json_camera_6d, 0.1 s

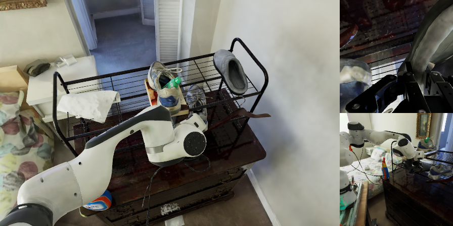R 15 70 945, -16 -5 99, -98 -7 -16, 18. Camera 997, 1 -59 -81
{"arm": {"position": [0.015, 0.070, 0.945], "rotation": [-0.074, 0.997, 0.034, -0.985, -0.067, -0.160], "gripper": 0.018}}

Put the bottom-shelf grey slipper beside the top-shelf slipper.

{"arm": {"position": [0.019, 0.088, 0.907], "rotation": [-0.061, 0.998, 0.021, -0.981, -0.056, -0.184], "gripper": 0.000}}
